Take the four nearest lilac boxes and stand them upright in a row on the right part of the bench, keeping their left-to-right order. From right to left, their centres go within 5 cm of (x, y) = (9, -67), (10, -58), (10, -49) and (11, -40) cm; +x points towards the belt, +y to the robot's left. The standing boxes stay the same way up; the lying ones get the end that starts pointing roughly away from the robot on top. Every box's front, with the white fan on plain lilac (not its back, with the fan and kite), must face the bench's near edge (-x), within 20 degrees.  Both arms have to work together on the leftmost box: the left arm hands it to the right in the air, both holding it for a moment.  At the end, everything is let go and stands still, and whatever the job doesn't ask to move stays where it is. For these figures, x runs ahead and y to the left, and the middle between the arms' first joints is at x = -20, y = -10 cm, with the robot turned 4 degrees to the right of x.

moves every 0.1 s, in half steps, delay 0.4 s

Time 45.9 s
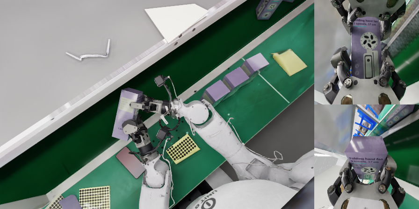C572 R475675309402504517512587548084e591680241 L475682297460470587528586543088e492675168

R499500502500500500460
hold
hold
R500502503501502498490
hold
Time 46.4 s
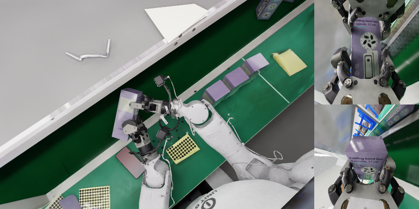C572 R475675309402504517512587548081e591680242 L475682297460470587528586543088e492675168

hold
L502500501500500500533
L502500501500500500533
L500502500498500499528
L498504499497500500509
R505490517 L512508484
R508482535 L526512470
R526470567504502498490 L531514435
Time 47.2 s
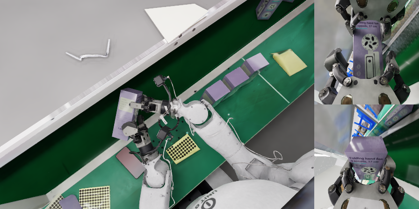C572 R475676310402505518513586549081e591680242 L476681297461469587528586543115e493675167

R541464586509506495490 L525514407
R580480556524516486490 L478512396
R611498511536522477490 L436506398
R625516474538524471490 L420500411e465472419
R626518467538526471490 L436500426e481474434
